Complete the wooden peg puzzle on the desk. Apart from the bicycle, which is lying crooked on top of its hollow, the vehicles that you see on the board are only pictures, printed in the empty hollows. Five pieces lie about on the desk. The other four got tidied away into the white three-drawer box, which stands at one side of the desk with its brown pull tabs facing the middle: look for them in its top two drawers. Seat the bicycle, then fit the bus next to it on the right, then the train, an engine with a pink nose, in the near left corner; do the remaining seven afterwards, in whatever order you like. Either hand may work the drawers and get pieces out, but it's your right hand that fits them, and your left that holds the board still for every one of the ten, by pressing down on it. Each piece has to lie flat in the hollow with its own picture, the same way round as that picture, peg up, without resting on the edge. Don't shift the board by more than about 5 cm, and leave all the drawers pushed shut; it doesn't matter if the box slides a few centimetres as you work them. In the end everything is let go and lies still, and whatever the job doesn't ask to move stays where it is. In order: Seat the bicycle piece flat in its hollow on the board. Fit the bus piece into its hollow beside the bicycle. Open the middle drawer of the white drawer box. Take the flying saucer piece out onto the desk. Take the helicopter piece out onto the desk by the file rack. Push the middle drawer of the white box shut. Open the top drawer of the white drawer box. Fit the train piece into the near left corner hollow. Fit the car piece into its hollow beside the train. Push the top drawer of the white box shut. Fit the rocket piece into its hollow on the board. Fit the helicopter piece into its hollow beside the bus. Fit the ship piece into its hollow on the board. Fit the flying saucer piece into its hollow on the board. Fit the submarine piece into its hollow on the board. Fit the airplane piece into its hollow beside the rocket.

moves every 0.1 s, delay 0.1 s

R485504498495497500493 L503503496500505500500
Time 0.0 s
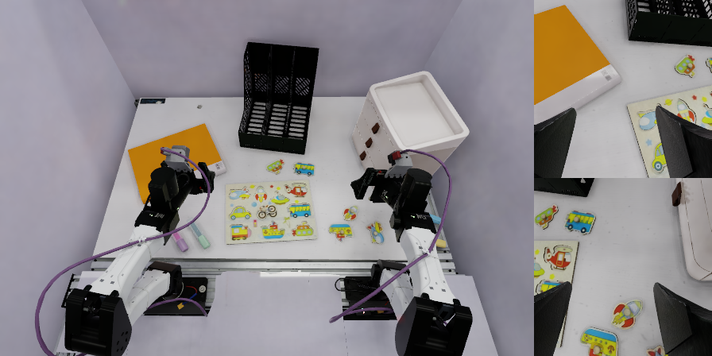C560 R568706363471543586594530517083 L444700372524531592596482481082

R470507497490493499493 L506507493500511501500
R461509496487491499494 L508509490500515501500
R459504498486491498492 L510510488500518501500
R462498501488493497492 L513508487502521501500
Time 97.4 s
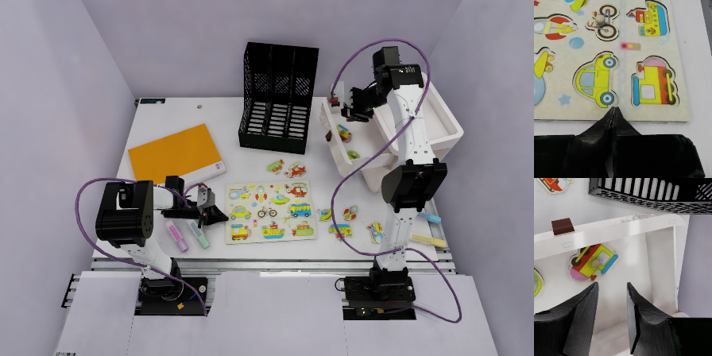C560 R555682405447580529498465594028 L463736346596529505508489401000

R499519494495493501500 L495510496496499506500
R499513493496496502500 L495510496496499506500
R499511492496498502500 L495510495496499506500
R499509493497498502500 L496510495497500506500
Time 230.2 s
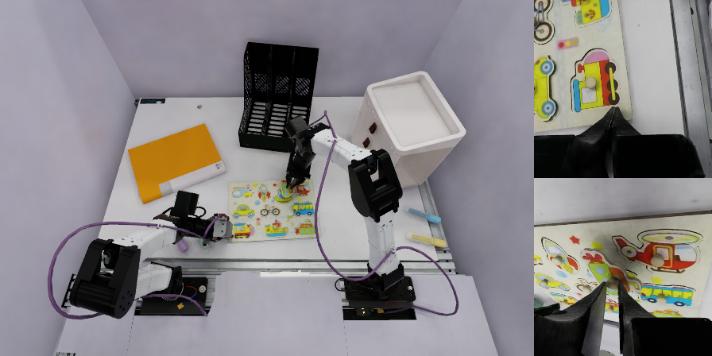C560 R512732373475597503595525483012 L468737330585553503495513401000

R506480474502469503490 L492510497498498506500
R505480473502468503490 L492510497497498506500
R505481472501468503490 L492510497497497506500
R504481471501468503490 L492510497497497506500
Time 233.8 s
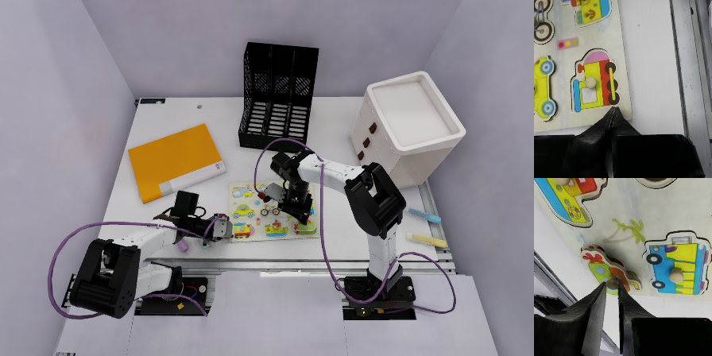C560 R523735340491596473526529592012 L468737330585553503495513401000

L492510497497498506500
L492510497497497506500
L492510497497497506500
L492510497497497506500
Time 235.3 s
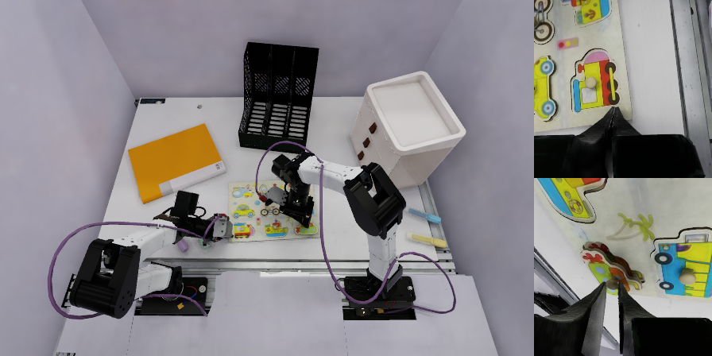C560 R524736338493595471526530592012 L468737330585553503495513401000

R498501502 L492510497497498506500
L492510497497498506500
L492510497497498506500
L492510497497497506500
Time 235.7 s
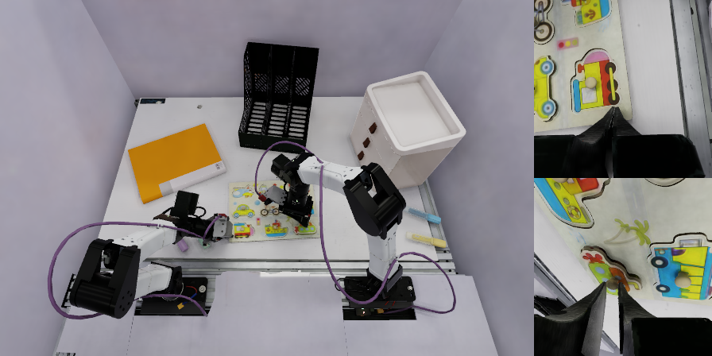C560 R523736338492596472526529592012 L468737330585553503495513401000

L492510497497497506500
L492510497497498506500
L492510497497498506500
R501500499 L492510497497498506500
L492510497497497506500
L492510497497497506500
L492510497497497506500
L492510497497498506500
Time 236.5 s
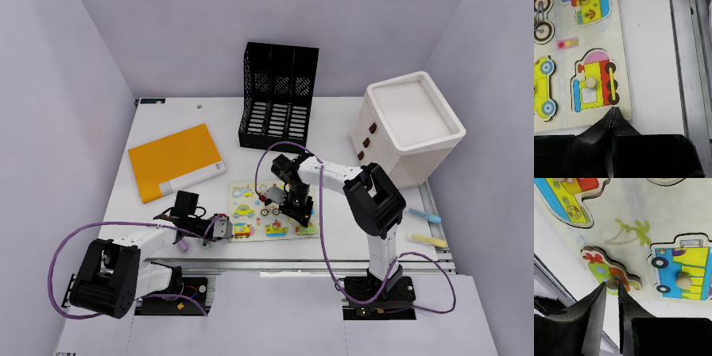C560 R523737338492596472526529592012 L468737330585553503495513401000

L492510497497498506500
L492510497497498506500
L492510497497497506500
L492510497497497506500
L492510497497497506500
L492510497497498506500
R500502499499500499490 L492510497498498506500
R501505498 L492510497497498506500
R502508497498500498490 L492510497497497506500
R503510496497500497490 L492510497497497506500
R502510498497500497490 L492510497497497506500
R501509498497500497490 L492510497497498506500
R501510498497500497490 L492510497498498506500
R501509498497500498490 L492510497497498506500
R501507499 L492510497497497506500
R501507499 L492510497497497506500
R501507499 L492510497497497506500
R501507499 L492510498497498506500
R501507499 L492510497498498506500
R500507499 L492510497497498506500
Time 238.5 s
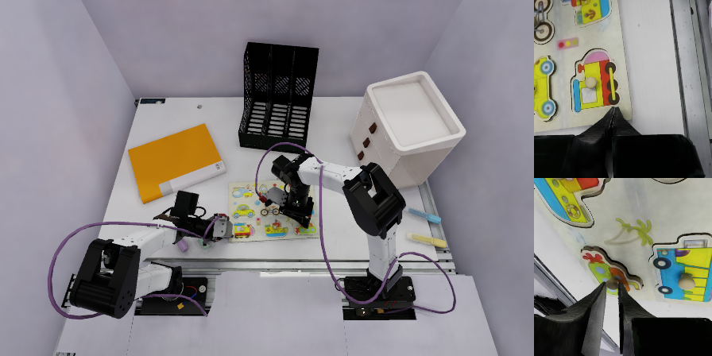C560 R524737338493595471526530592012 L468737330585553503495513401000

R500504500 L492510497497497506500
R499503500 L492510497497497506500
R499502500 L492510497497497506500
R499502500 L492510497497498506500
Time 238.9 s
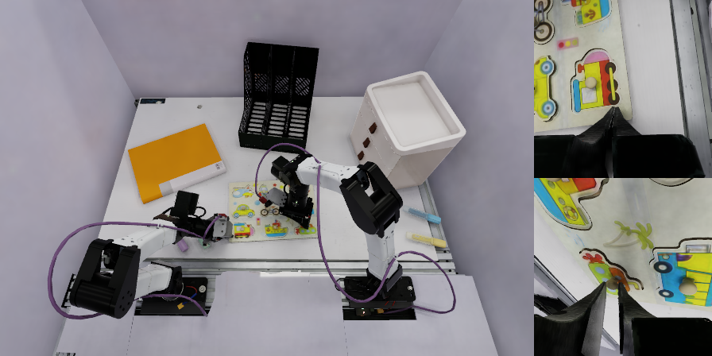C560 R524738337494595469526531591012 L468737330585553503495513401000

R499502500 L492510497497498506500
R500502500 L492510497497498506500
R499502500501500500524 L492510497497497506500
R499502500501500500524 L492510497497497506500
R499502500501500500522 L492510497497498506500
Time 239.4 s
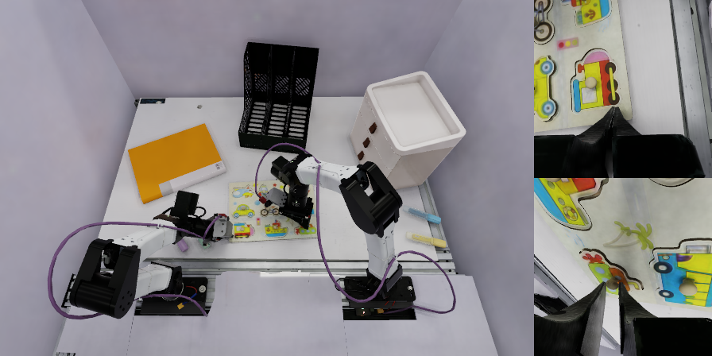C560 R524738337494594468527533591022 L468737330585553503495513401000

R501503504503499500500 L492510497497498506500
R502503506504499499500 L492510497497498506500
R502503506504499499500 L492510497497497506500
R502504505504499499500 L492510497497497506500
R502490505504499499500 L492510497497498506500
R502476505504499499500 L492510497497498506500
R516460504505501502500 L492510497497498506500
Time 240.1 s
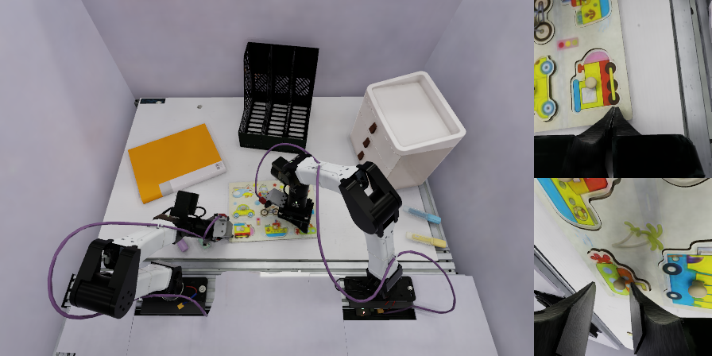C560 R524737336494594466527534590034 L468737330585553503495513401000

R528446504506503505500 L492510497497497506500
R542451500507505508500 L492510497497497506500
R552463498507506510500 L492510497497497506500
R555481491505505510500 L492510497497498506500
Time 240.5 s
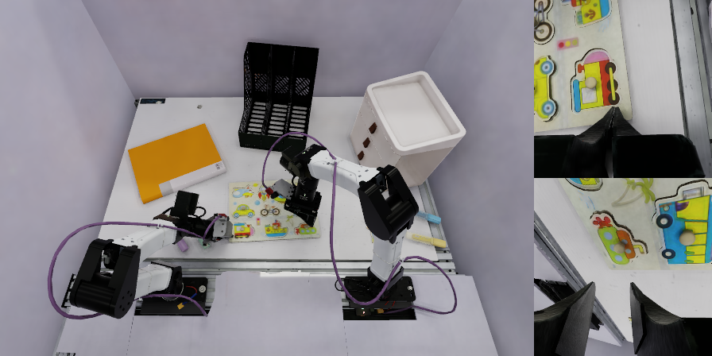C560 R530727338487595472530531590034 L468737330585553503495513401000

R551493490504504510500 L492510497498498506500
R546497493506503511500 L492510497497498506500
R543498497508503512500 L492510497497497506500
R527497500508500510500 L492510497497497506500
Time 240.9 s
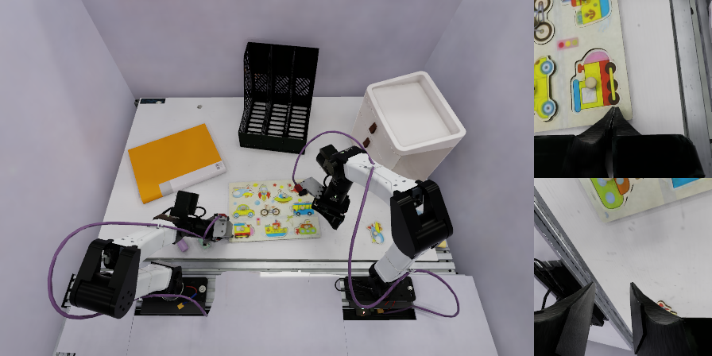C560 R545725335480594473537533587034 L468737330585553503495513401000

R527498501509500510495 L492510497497497506500
R530500500509500510495 L492510497497498506500
R539501497510502511500 L492510497497498506500
R531499499509501509500 L492510497497498506500
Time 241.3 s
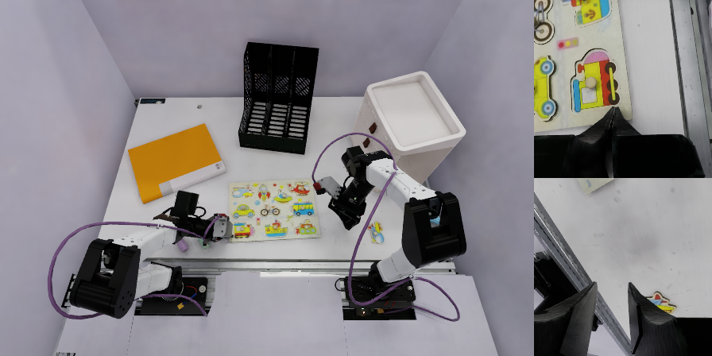C560 R558726334469593480541532586030 L468737330585553503495513401000

R528499499510499509500 L492510497497497506500
R527499498509498509500 L492510497497497506500
R530500495508500509500 L492510497497497506500
R530499496508500507500 L492510497497498506500
